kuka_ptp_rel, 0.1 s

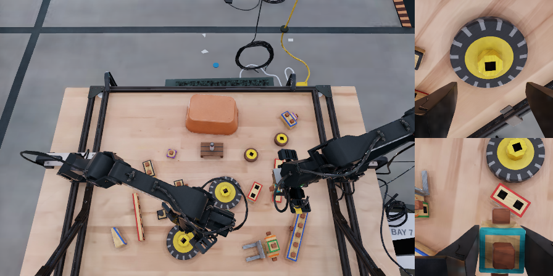R joints 20 68 56 -54 4 15, -85 -204 172, -8 41 -91, 99 10 -4, 31. L joints -22 134 125 -86 13 -64, -202 71 119, -19 15 -97, -73 -68 3, 57. Camera -298 -4 1021, 41 1 -91, 0 -100 -1

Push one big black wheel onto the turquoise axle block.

R: PTP_REL {A1 -1.65, A2 -3.49, A3 0.08, A4 -2.75, A5 -1.04, A6 -3.03}
R: GRIP(0.0)
L: PTP_REL {A1 -0.11, A2 -0.80, A3 -3.02, A4 2.68, A5 0.02, A6 -0.12}
L: GRIP(56.5)
